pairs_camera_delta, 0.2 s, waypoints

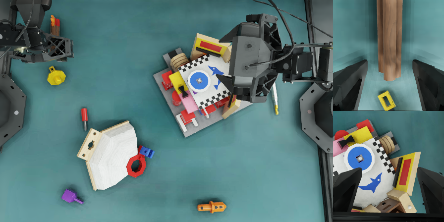R 113 -106 587, -60 -17 78, 7 -98 -16, 63. L -317 -159 812, -4 -5 100, 100 -4 4, 49. Camera 784, 3 -21 -98

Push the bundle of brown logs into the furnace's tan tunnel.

R: position x=+0 y=+0 z=+0 rotation rx=+0.2 ry=-0.1 rz=-0.3 grip=-1 | L: position x=-2 y=+0 z=+0 rotation rx=+0.0 ry=+0.0 rz=+0.3 grip=-1
